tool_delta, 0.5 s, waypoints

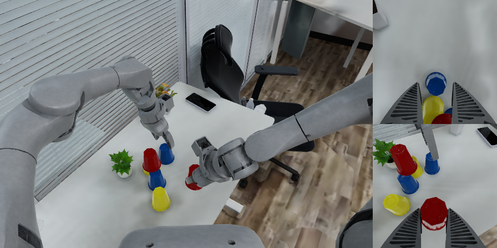R 21 770 510, -26 87 42, 85 0 52, 56. L -102 790 691, 14 97 18, 78 1 -63, 71. Camera 899, -1 71 71, 100 2 0

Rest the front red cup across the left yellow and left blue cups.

R511493494500500500497 L500501500499500500501
